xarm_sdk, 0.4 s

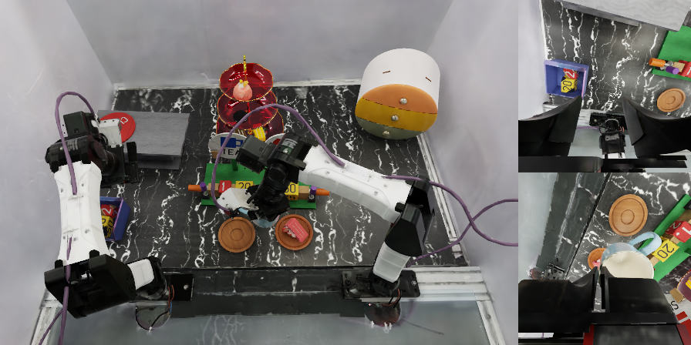R 128 -4 185, -25 34 -91, 89 46 -8, 6. L 230 368 204, 45 6 -89, 14 -99 0, 66. Camera -189 3 940, 51 1 -86, -1 -100 -2
right.set_servo_cartesian([127.7, -3.7, 185.3, -175.2, -24.3, 115.4])
right.set_gripper_position(51)
left.set_servo_cartesian([230.2, 367.9, 203.5, 179.9, -26.8, 8.2])
left.set_gripper_position(594)

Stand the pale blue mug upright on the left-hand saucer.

right.set_servo_cartesian([126.3, 52.0, 146.3, -178.5, -29.0, 140.0])
right.set_gripper_position(0)
left.set_servo_cartesian([229.9, 367.8, 203.4, 179.9, -26.7, 8.2])
left.set_gripper_position(595)
